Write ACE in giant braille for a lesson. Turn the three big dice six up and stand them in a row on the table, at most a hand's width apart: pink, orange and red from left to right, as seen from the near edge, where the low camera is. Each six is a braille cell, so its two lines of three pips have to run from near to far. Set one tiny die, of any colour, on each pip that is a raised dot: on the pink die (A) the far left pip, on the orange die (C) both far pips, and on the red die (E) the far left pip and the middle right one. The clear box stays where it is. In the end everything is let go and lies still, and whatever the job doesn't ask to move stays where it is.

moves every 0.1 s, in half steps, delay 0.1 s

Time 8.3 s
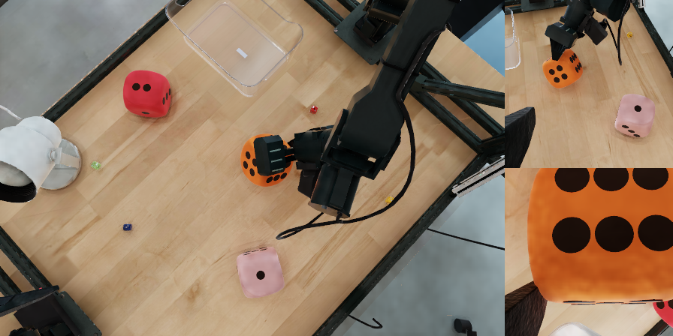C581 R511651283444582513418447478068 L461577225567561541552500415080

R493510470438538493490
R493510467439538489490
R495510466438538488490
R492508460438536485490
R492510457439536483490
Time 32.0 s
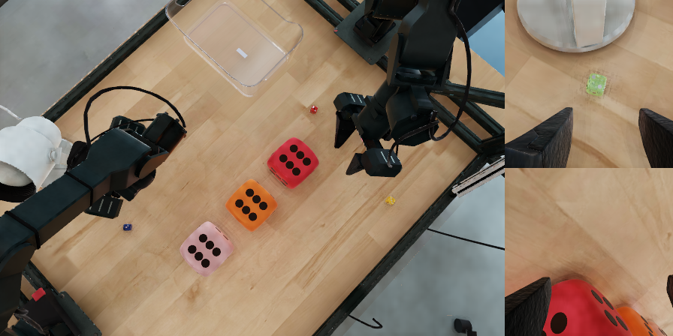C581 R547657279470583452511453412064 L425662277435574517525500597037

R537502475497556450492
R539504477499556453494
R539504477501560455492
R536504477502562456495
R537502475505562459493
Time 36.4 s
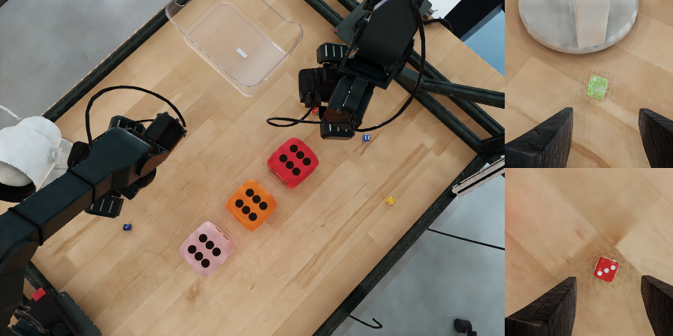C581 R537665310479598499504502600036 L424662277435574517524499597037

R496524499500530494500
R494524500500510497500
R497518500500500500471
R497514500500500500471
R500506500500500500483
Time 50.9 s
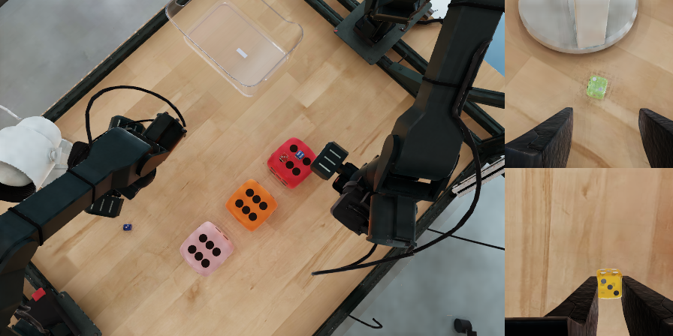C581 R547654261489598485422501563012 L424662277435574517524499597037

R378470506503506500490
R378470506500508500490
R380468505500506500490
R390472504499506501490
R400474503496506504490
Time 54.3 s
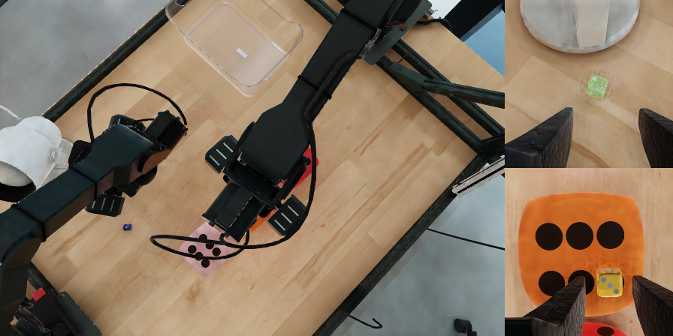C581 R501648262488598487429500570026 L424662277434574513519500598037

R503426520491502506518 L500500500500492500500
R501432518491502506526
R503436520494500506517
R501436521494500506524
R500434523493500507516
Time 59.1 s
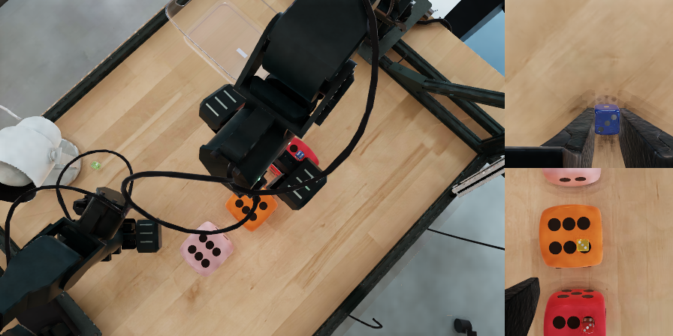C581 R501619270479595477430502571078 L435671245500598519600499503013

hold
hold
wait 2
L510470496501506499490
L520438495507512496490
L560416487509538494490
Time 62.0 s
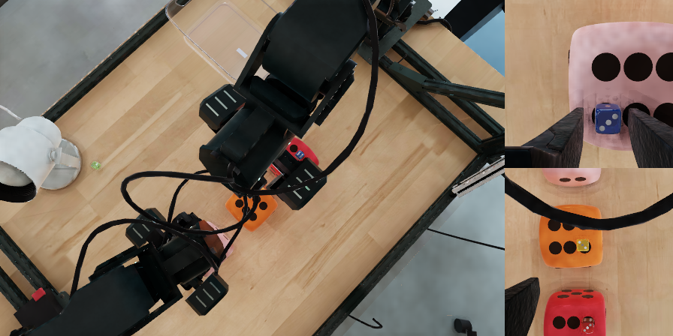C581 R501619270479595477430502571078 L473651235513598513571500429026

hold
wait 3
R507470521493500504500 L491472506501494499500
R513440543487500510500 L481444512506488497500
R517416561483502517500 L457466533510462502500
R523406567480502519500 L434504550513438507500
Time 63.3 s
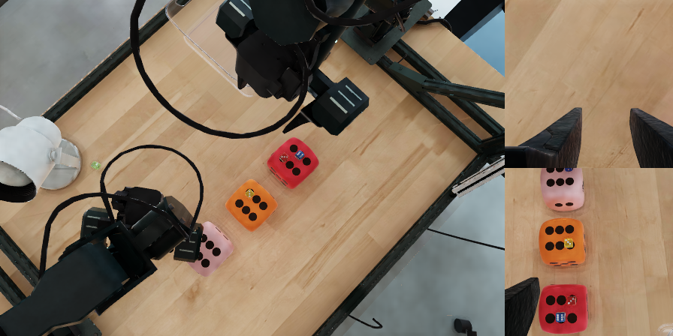C581 R506597286465586462431503572078 L455650250490594531599514491027

L440524547527430508505
L437524547530430508505
L437524547531432509500
L436526548535434510500
L433526551535434510500
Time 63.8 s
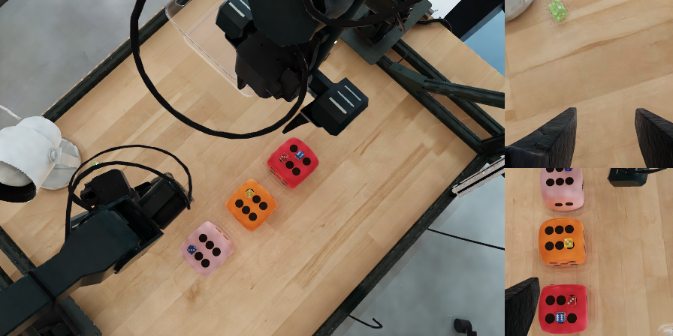C581 R506597286465586462431503572078 L439656262461583539584515552033

L434524550534440509500
L437522547534446509500
L451520536524462507500
L464514526515474504500
L484508512507488502500
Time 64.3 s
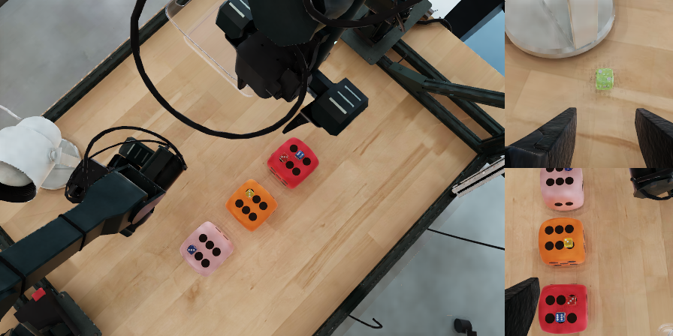C581 R506597286465586462431503572078 L425662273437569536551502586033

L493504504
hold
hold
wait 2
L486516511
L470532521
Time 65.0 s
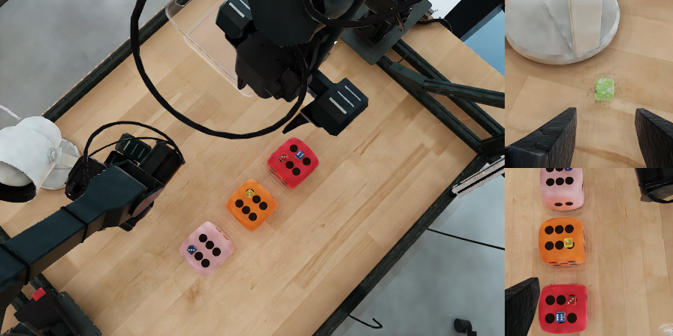C581 R506597286465586462431503572078 L423663274436568535548500588033

L467534521
L476528515
L486520511
L490514507
L493508504500500500474
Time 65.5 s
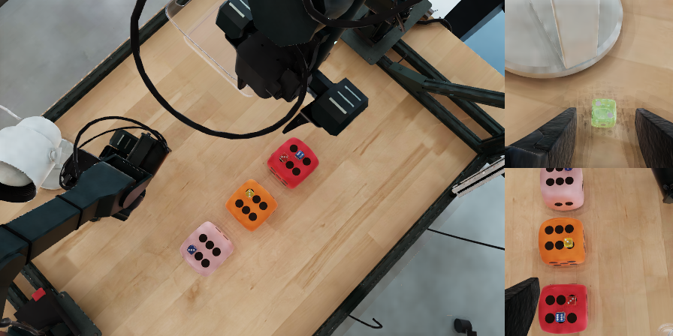C581 R506597286465586462431503572078 L417670278436568535548500588033

L491506503500500500474
L496504501500500500485
hold
hold
hold
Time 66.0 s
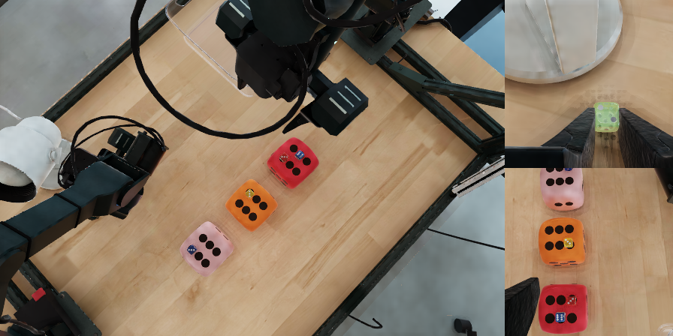C581 R506597286465586462431503572078 L416671279436568536548500587013

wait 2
L514474495500508497490
L530450491500514494490
L570448483497540489504
L601460475492560486500
L615468472492572486490
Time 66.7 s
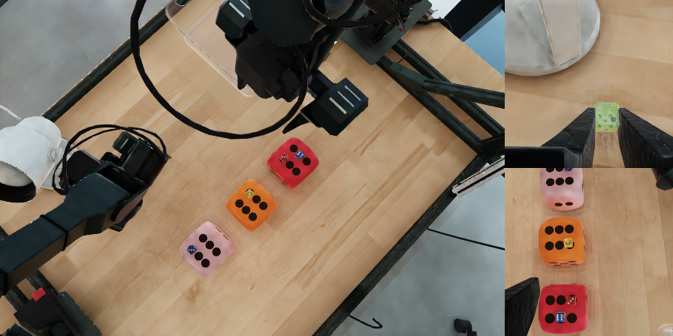C581 R506597286465586462431503572078 L425663276447572545563498577013

L612468472493574487490
L605468473496574490504
L605470473497576491500
L602468473502576493490
L601468472504576496490
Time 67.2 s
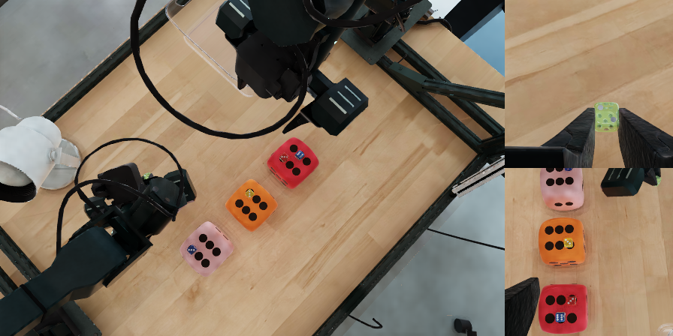C581 R506597286465586462431503572078 L452656269491578562597493523013

L601468472508574500504
L601468472511574500500
L605466471517574500490
L609466469518574502490
L601468472520562500504
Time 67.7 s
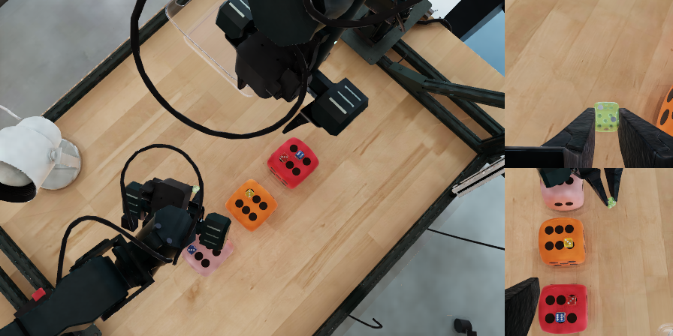C581 R506597286465586462431503572078 L478648262532573560591494459013

L594468473518554499500
L565486481511536500490
L544500488504522501490
L520504495501508501490
L507500499
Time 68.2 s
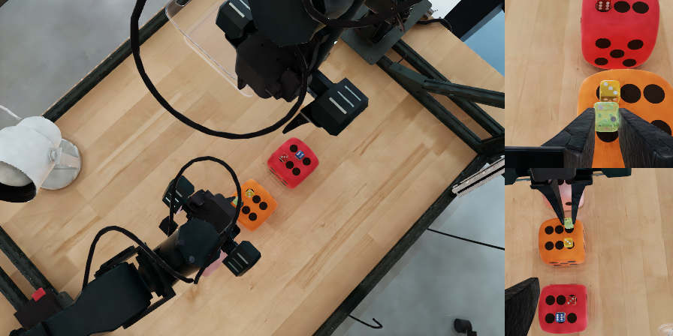C581 R506597286465586462431503572078 L495645257552568552572499430013

hold
hold
hold
L499512501
L500528500
L500526500
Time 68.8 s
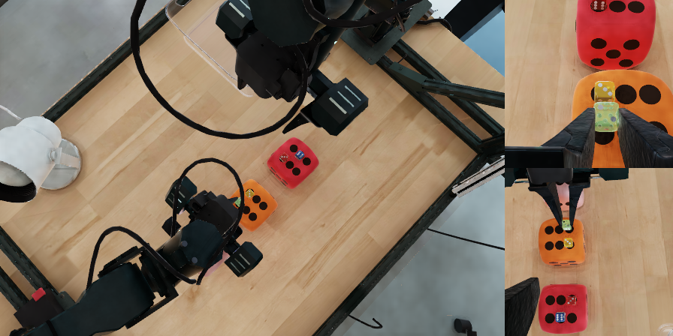C581 R506597286465586462431503572078 L496646257552568552571499430013

L500516500
L500510500
L500508500
L500502500500500500516
L500500500500502500516
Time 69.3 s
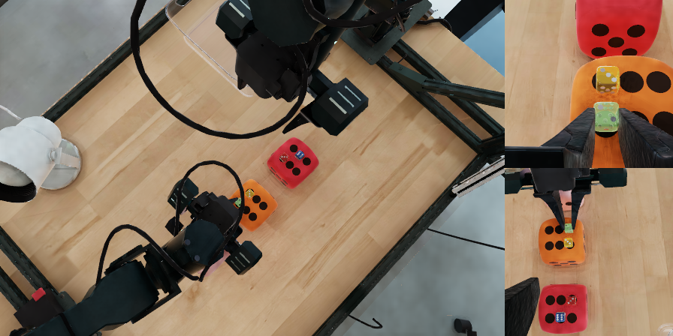C581 R506597286465586462431503572078 L496650257552568552571499430013

L501500501500500500513
hold
hold
hold
hold
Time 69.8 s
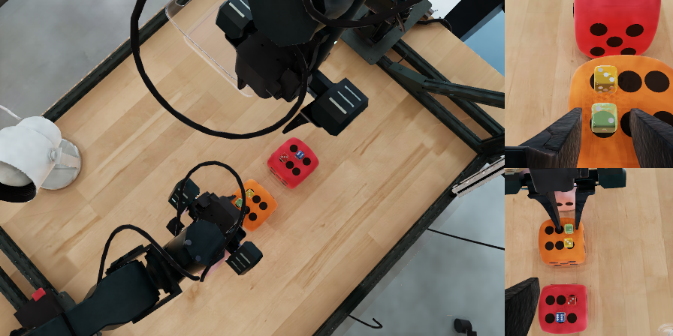C581 R506597286465586462431503572078 L496651257552568552571500429027

hold
L496472496
L492444494501502499500
L493422490501504499518
L490420487501506499518
L490424487500506500526
L492430489500506500517
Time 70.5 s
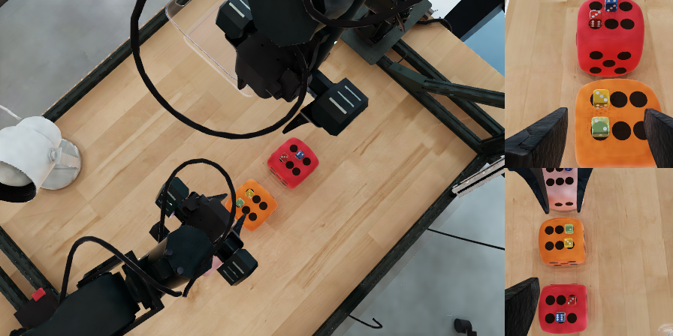C581 R506597286465586462431503572078 L494638255553567551570500428043

L492428489500506500524
L490426487500506500516
L492438489500504500515
L494450491501502499508
L496474496
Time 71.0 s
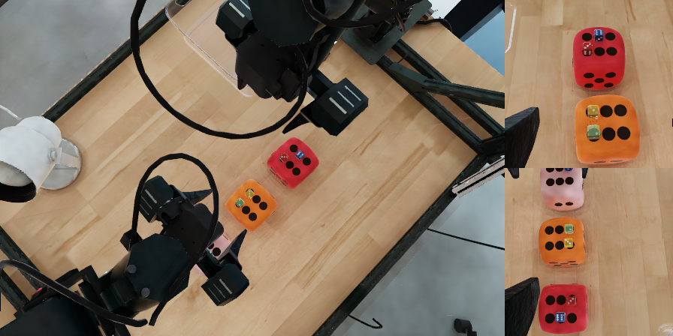C581 R506597286465586462431503572078 L492619252556567548566499425077

L499490499
hold
hold
hold
hold
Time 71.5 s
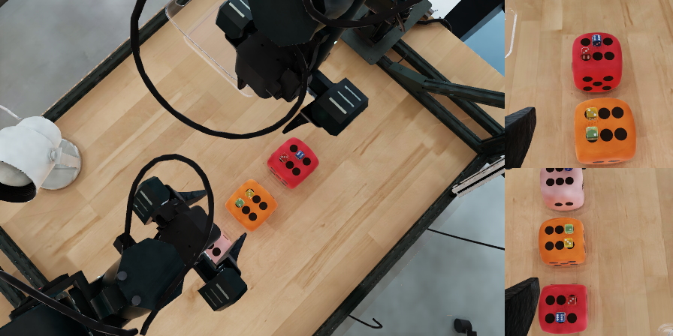C581 R506597286465586462431503572078 L492617252556567548566499425079

hold
hold
hold
hold
hold
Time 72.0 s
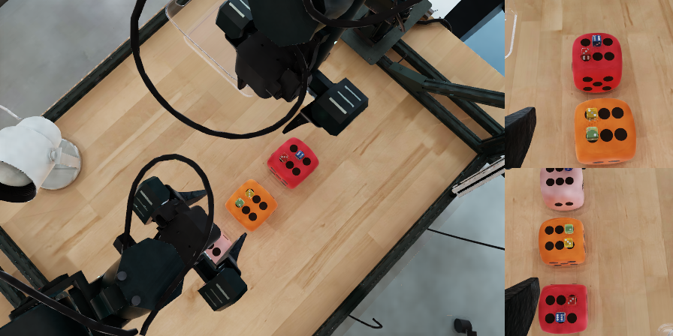C581 R506597286465586462431503572078 L492617252556567548566499424079

hold
hold
hold
hold
hold
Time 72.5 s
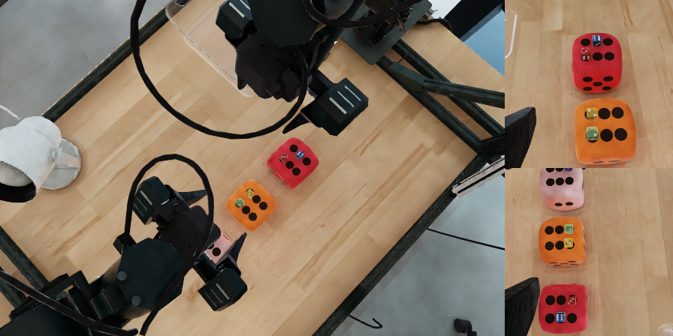C581 R506597286465586462431503572078 L492617252556567548566499424079

done
